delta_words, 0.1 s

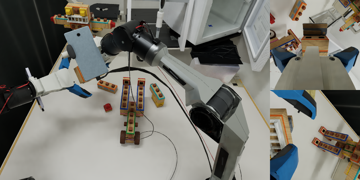R -136 461 538, -50 74 45, -41 -66 63, 47. L -175 502 518, 61 32 73, -43 -64 64, 59. Camera 705, 4 75 66, 100 -5 0

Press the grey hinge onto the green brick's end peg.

R right 30 up 25 near 15 tipnear 3 ccw 1 tipleft 2 open 1 L left 1 up 3 tipaway 1 tipleft 1 close 40
